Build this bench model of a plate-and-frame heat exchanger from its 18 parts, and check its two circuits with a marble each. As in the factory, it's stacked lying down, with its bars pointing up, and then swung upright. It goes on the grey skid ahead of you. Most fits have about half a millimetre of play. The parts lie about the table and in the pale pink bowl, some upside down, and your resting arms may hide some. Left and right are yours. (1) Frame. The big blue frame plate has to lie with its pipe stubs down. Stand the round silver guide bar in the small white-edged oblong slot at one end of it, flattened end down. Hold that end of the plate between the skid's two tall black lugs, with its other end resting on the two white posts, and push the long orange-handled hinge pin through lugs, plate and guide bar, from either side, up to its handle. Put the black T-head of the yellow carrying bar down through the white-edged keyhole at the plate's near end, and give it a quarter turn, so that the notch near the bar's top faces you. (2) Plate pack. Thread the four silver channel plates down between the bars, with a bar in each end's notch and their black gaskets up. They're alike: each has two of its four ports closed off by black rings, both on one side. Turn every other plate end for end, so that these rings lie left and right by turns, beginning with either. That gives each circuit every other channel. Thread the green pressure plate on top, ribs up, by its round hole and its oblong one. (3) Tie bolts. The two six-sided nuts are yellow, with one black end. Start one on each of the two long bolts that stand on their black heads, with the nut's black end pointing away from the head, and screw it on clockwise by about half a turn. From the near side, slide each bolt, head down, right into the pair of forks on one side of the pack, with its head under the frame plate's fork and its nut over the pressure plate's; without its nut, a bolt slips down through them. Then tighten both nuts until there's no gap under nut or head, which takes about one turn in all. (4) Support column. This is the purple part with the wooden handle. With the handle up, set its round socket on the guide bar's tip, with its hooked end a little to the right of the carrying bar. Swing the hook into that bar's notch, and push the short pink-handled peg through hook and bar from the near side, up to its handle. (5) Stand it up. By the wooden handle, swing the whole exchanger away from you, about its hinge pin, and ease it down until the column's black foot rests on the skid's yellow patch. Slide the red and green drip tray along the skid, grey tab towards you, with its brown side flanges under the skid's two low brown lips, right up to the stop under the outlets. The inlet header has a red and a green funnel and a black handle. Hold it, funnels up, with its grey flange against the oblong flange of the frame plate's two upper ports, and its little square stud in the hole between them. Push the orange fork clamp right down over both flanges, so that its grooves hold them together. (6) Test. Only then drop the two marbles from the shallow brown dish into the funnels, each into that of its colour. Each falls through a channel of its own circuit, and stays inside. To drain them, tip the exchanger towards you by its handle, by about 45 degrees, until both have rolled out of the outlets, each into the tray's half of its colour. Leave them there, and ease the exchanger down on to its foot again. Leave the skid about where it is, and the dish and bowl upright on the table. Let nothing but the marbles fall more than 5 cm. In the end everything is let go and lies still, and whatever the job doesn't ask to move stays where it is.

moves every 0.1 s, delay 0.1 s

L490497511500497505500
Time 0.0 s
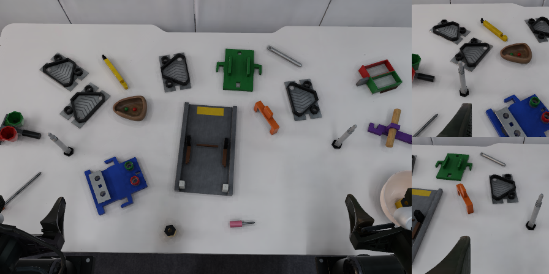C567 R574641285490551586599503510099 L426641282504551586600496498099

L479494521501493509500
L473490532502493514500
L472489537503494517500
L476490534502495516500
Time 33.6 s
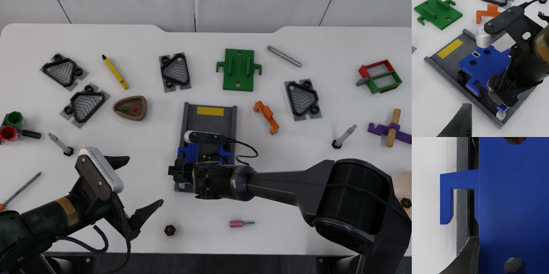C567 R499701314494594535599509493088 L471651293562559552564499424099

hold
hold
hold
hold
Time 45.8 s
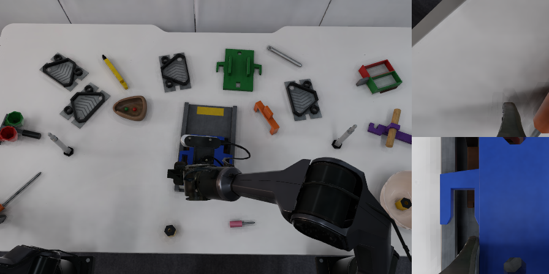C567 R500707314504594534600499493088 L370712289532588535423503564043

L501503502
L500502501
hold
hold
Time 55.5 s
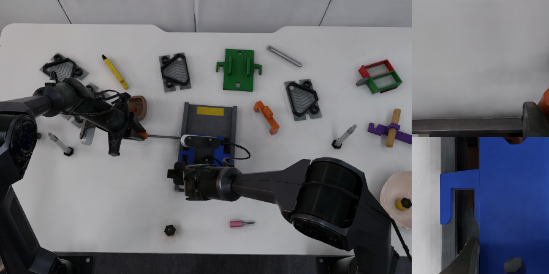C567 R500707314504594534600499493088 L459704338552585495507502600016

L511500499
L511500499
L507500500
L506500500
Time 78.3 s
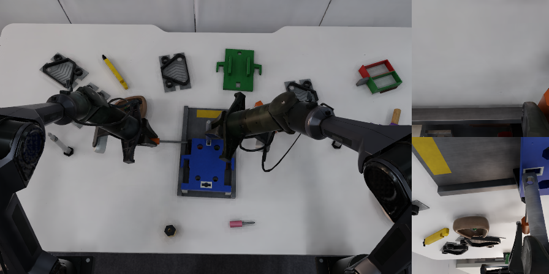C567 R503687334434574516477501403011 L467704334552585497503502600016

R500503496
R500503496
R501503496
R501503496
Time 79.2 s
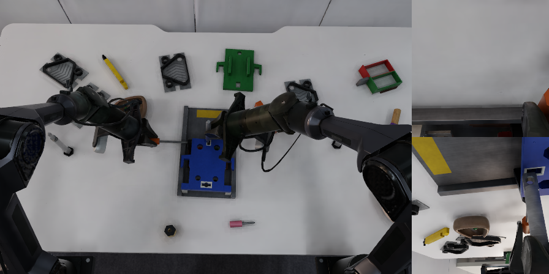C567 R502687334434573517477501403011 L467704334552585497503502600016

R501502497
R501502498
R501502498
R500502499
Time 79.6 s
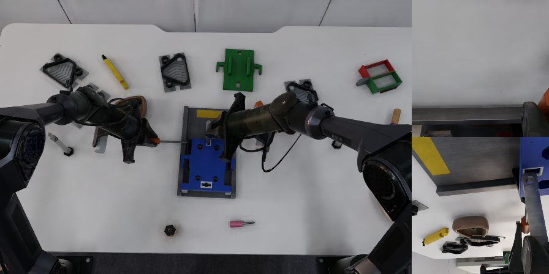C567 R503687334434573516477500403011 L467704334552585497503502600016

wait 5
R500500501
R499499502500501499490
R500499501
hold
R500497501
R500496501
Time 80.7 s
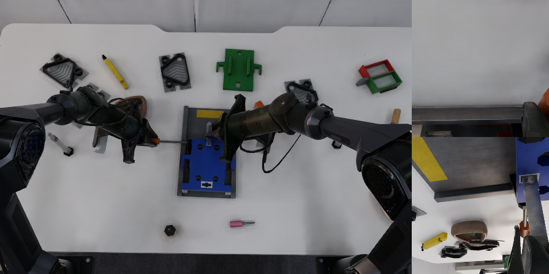C567 R503688334435574515477499403011 L467704334552585497503502600016

R500496501
R501496500
R501498501
R500500502
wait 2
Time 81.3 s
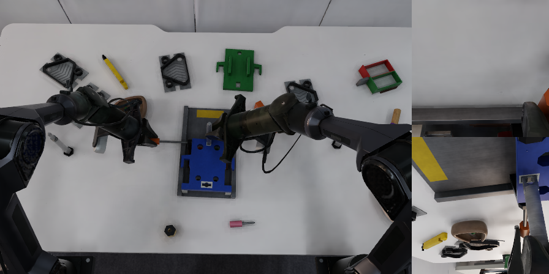C567 R503688334434574515477499403011 L467704334552585497503502600016

R500498502
R500498501
R500498501
R500498501
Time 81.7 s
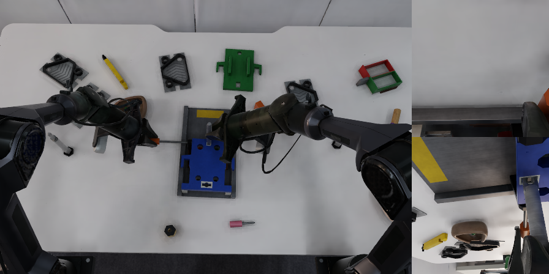C567 R503689334434574515476499403011 L467704334552585497503502600016

R500498501
R500497501
R500497501
R500497501
R500498501
R500498501
R500498501
R500501501
R500504501
R499507500
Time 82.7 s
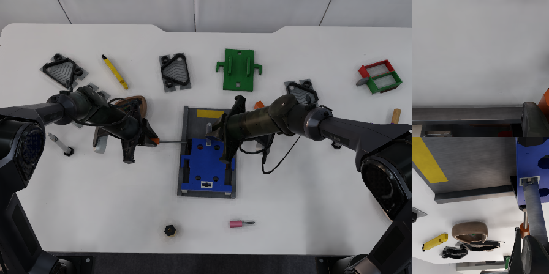C567 R503689333435574516476500403011 L467704334552585497503502600016

R499508501
R499507501
R499506501
R499504501
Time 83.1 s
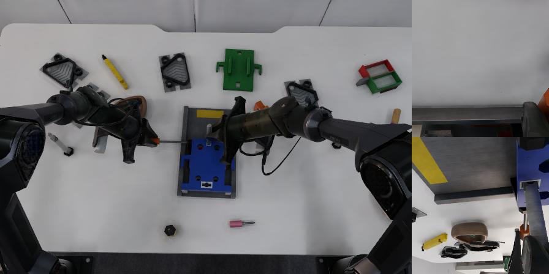C567 R503690333434574516477501403011 L467704334552585497503502600016

R499504501
R499504501
R499504501
R499503501
R499502501
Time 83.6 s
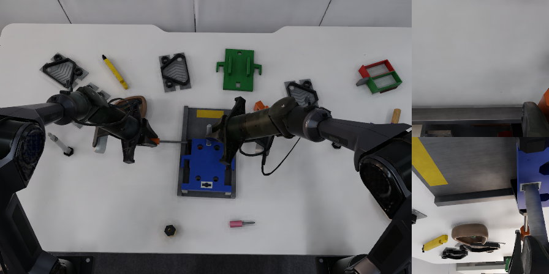C567 R503691333435574516476500403011 L467704334552585497503502600016

hold
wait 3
R500500501500499500516
R499500500500499500516
R499500500500500500512
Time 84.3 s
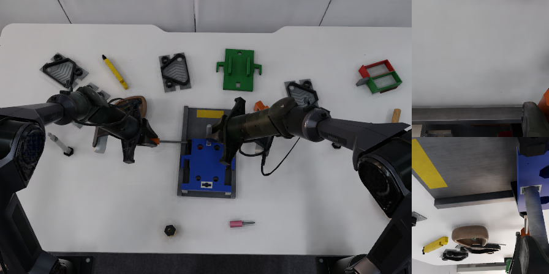C567 R503692333435575515476499403025 L467704334552585497503502600016

R499496501
R499495502
R499495502
R499496502
R500496501
R500497501
R500497501
R500498501
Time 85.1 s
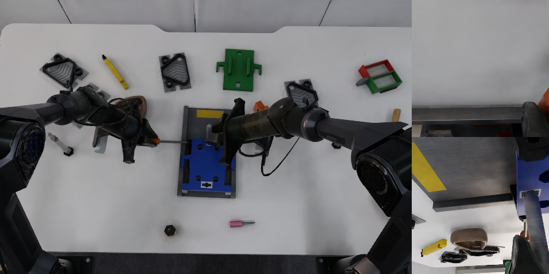C567 R503692333435574516476500403026 L467704334552585497503502600016

hold
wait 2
R507491498 L505500500500500500507
R514483497 L510500499
R520477494 L513500499
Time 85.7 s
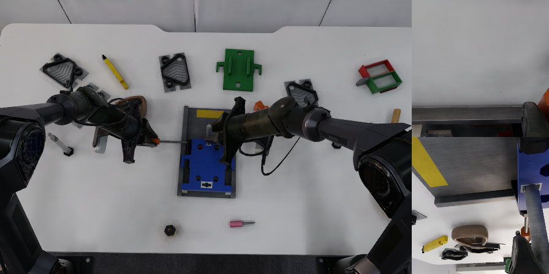C567 R504688334434573517476501403026 L467704334552585497503502600016

R524478491 L516500499
R527479485501496497500 L513500500
R528478481505493495500 L509500500
R524482478509488493500 L506500500
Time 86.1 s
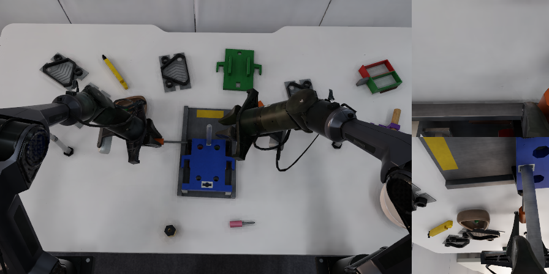C567 R511678332435573518480506402026 L470704333552586497502502600016

R520486477511485492500 L505500500
R516492479513484491500 L504500500
R515494481515484490500 L504500500
R513496482515484490500 L504500500
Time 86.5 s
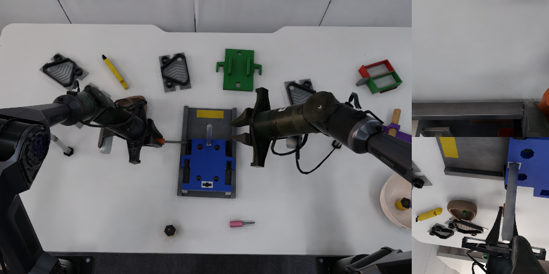C567 R517672327437575519496522402026 L470704333552586497503502600016

R511497483516483490500 L503500500
R510498484516483490500
R509499485516483490500
R509499487516483490500
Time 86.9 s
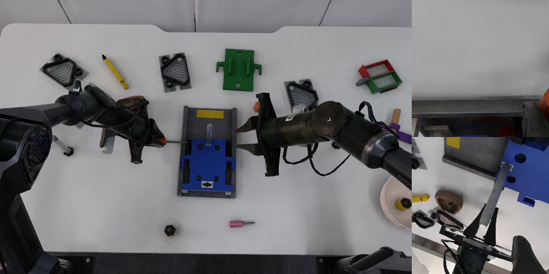C567 R519668321440577521516537409026 L471704333552585497503502600016

R509498488517483490500
R509498489517484490500
R508498489518484490500
R508499490518483491500
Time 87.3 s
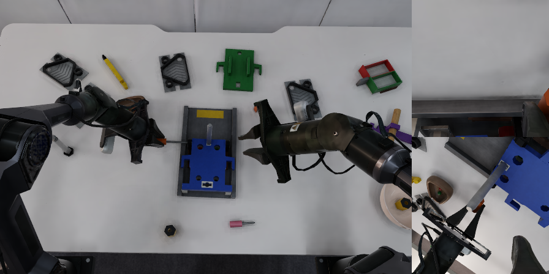C567 R521666317443578524536550421026 L471704333552585497503502600016

R508499491518483491500
R508499491518483490500
R507499491518484490500
R507499492518484490500
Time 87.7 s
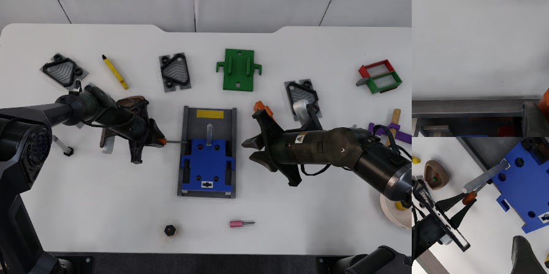C567 R523664314445578528554560440026 L471704333552585497503502600016

R507499493518483491500
R507498493518483491500
R506498493518483490500
R506498493518483490500
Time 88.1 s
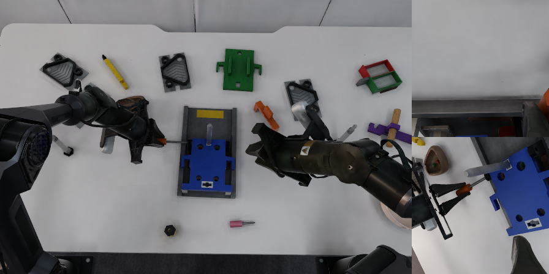C567 R525662311446577532568563463026 L471704333552585497503502600016

R506498494518484490500
R506498494519484491500
R506498495519484491500
R506498495519484491500
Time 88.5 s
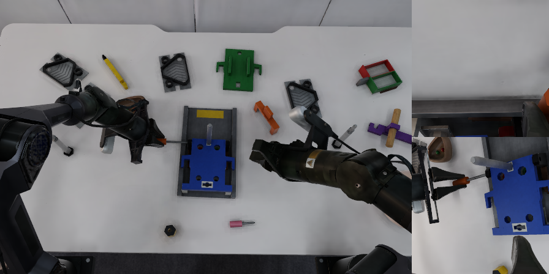C567 R527660308446576537578561488026 L471704333552585497503502600016

R505497495519484490500
R505497495519484490500
R505497495519484490500
R505497495519484491500
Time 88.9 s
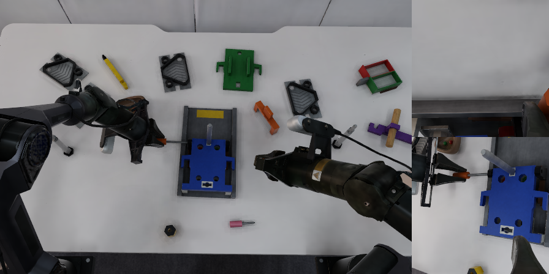C567 R529658306446573542583553513026 L471704333552585497503502600016

R504497495520484491500
R504496495520484491500
R504496495520484490500
R504496496520485490500
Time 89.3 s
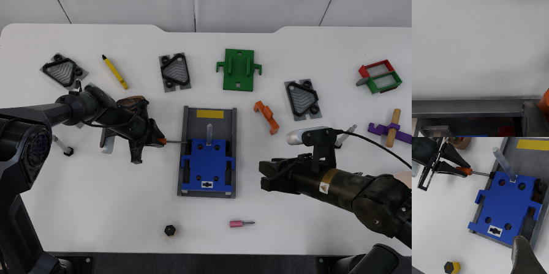C567 R530656303445569547583541537026 L471704333552585497503502600016

R504496496520485490500
R504496496520486491500
R504496496519486491500
R503498497515489493500
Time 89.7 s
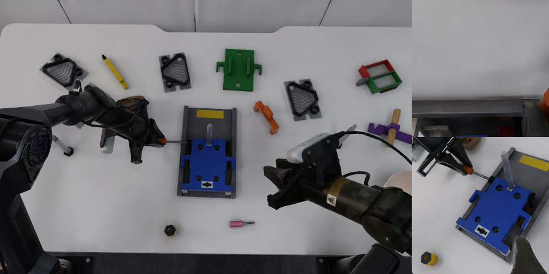C567 R532655301444565552579524556026 L471704333552585497503502600016

R503498497514490493500
R503498497515490493500
R502498498514491494500
R500499499509494496500
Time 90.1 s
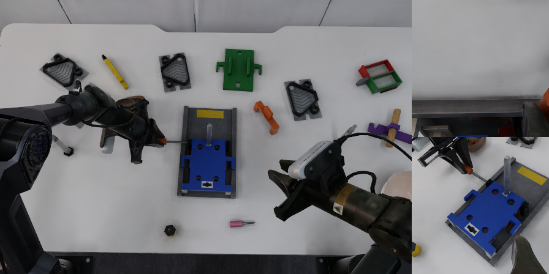C567 R534654300443561555574509566026 L471704333552585497503502600016

R499500500505496498500
R498501501503498499500
R498501500
R498501500
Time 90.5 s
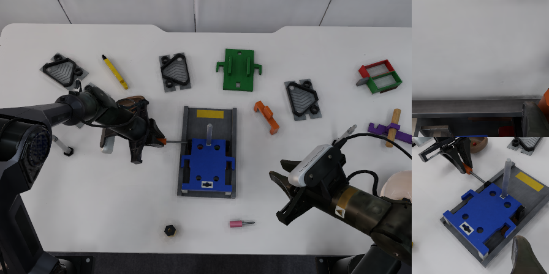C567 R534653300443561555572505569026 L471704333552585497503502600016

hold
L508500500
L515500499
L515500499
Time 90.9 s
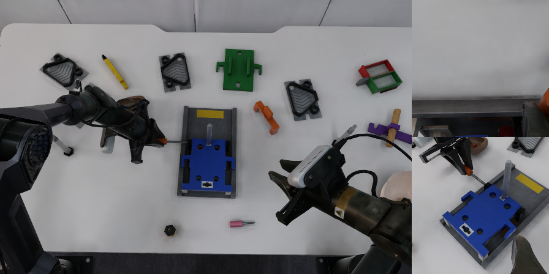C567 R533653300442560556572505569026 L472704334552585497503502600016

L516500498
L516500498
L516500499
L515499499
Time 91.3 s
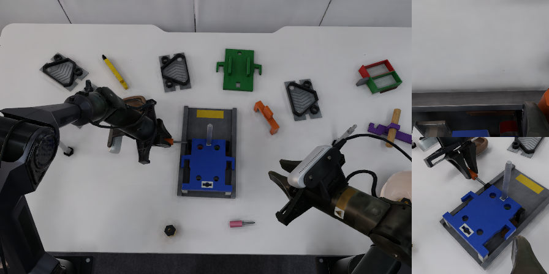C567 R533653300442560556572505569026 L477704333552586497504502600016

L513500499
L512500499
L511499499
L511499499
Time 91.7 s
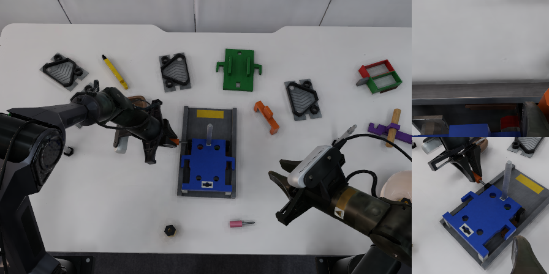C567 R533653300442560556572505569026 L480704333552586497504502600016

L510499499
L508499499
L506499500
L504499499
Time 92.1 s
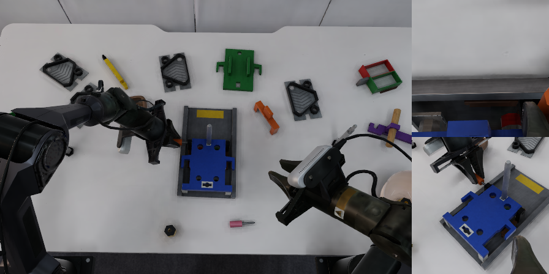C567 R533653300442560556572505569026 L482704333551586497504502600016

L504499499
L504499500
L504499499
L503499499
L503499500
hold
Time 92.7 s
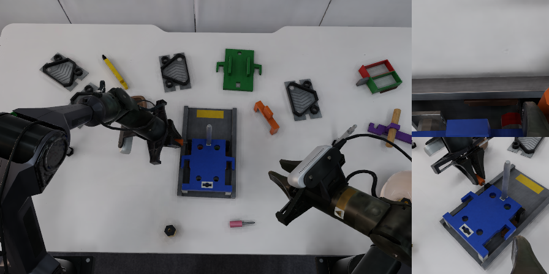C567 R533653300442560556572505569026 L482704333551586497504501600016

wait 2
L503500500
L506500500
L509500499
L507500499
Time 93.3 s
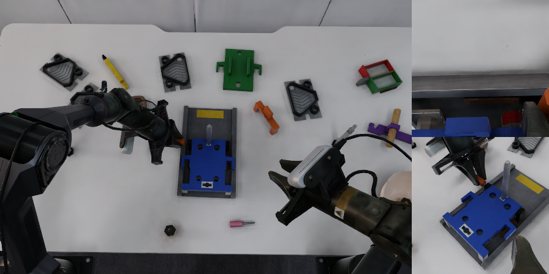C567 R533653300442560556572505569026 L484704333551586497504501600016

L507500500
L507500500
L505500500
L504500500
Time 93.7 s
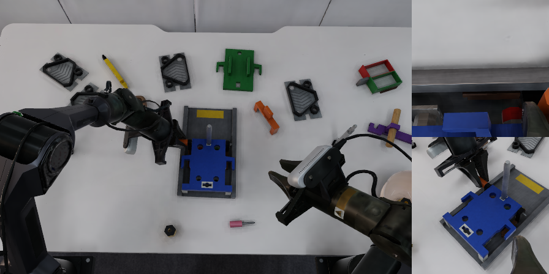C567 R533653300442560556572505569026 L485704333551586497503502600016

L504500500
L503500500
L503500500
L504500500
L503500500
L503500500
L503500500
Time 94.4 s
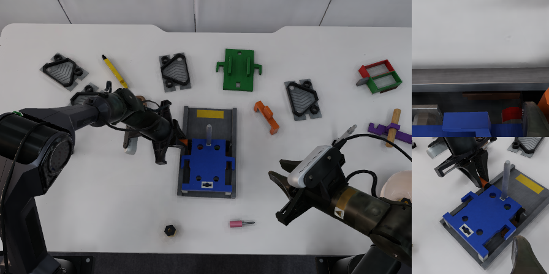C567 R533653300442560556572505569026 L485704333551586497503502600016

L503500500
L503500500
L503500500
L503500500
L503500500500500500516
L503500500500501500516
L501501500501501500510
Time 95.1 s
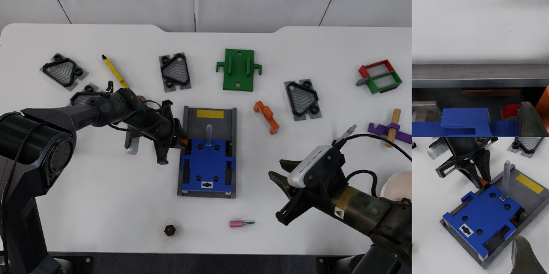C567 R533653300442560556572505569026 L488703333552585497502502600030

L494503501
L492503501
L493503500
L494503499
